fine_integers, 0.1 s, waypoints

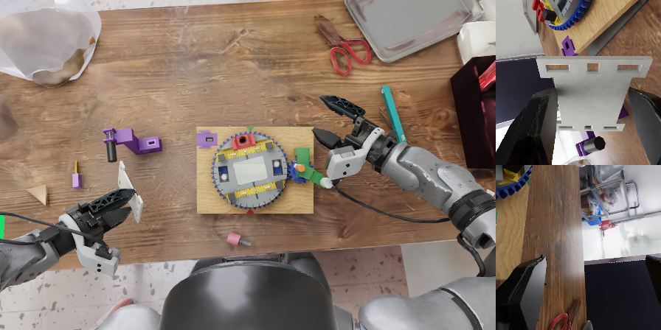R 330 -132 165, 66 70 -27, 41 -4 91, 73. L 201 212 136, 52 -70 -49, -36 34 -87, 53. Camera 106 9 737, 24 -1 -97, -5 -100 0
32959,-13229,16473,12012,19882,17158,7338,20121,21245,13635,-8872,23405,-14024,5324

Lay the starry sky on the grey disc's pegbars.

32235,-10984,18175,8931,20314,17989,7377,20895,17642,15034,-6715,22376,-16047,1288
